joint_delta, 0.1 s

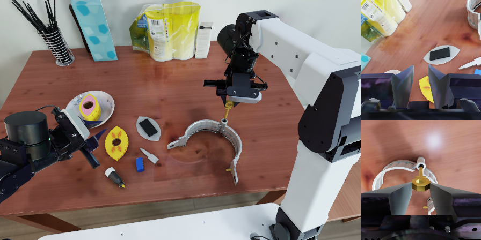R joints 10 111 102 -81 1 -156, 356 -229 155, -1 1 -100, -21 -98 0, 26. L joints -25 60 31 0 11 41, 297 142 170, 71 -51 -49, -70 -51 -49, 20. Camera -35 -37 623, 59 -6 -80, -11 -99 0

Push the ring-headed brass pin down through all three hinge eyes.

R501504495505503502474 L500500500500500500499
